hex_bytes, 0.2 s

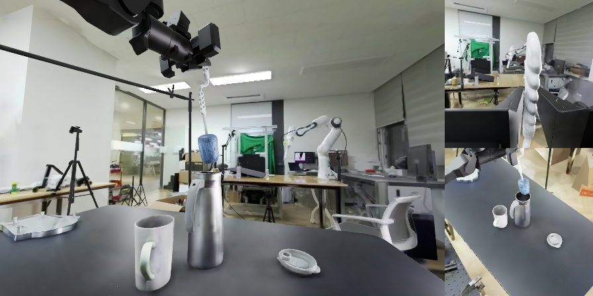R -51 -277 458, 56 -13 82, 82 -6 -57, 10. Camera 263, 0 -8 100, 100 -1 0

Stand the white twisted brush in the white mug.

7F37866C58757A0801FE9
